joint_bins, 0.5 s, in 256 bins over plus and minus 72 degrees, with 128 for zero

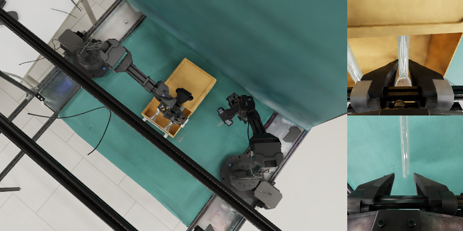R joints -49 6 37 1 48 -122, 235 -267 45, -1 -1 -100, 29 96 -1, 36. L joints 3 36 -7 -6 54 -86, 11 -46 27, -8 -14 -99, 4 -99 14, 16. Camera -223 -231 1509, 17 13 -98, 63 -78 0

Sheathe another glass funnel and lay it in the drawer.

128 128 128 128 128 128 138 128 128 129 128 127 128 0
